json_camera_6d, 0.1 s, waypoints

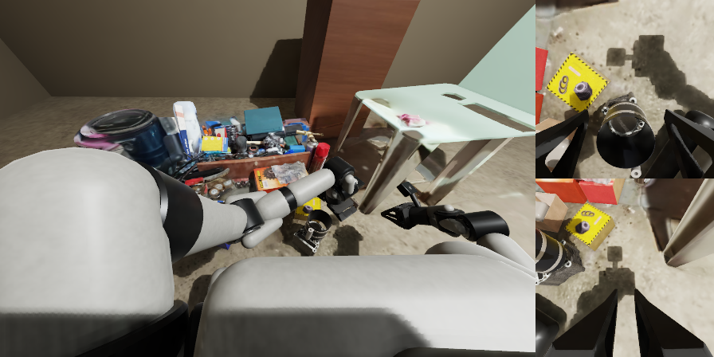R 441 131 635, -38 13 92, 89 -21 40, 19. L 251 112 646, 27 55 79, 48 64 -60, 89. Base. Camera 755, 1 -69 -73
{"right": {"position": [0.441, 0.131, 0.635], "rotation": [-0.246, -0.968, 0.038, 0.893, -0.211, 0.398], "gripper": 0.019}, "left": {"position": [0.251, 0.112, 0.646], "rotation": [0.836, -0.542, 0.092, 0.480, 0.639, -0.601], "gripper": 0.089}, "base": [0.000, 0.000, 0.000]}

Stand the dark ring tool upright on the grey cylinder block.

{"right": {"position": [0.441, 0.131, 0.634], "rotation": [-0.248, -0.968, 0.029, 0.893, -0.217, 0.395], "gripper": 0.019}, "left": {"position": [0.251, 0.107, 0.645], "rotation": [0.832, -0.549, 0.086, 0.484, 0.641, -0.595], "gripper": 0.089}, "base": [0.000, 0.000, -0.001]}
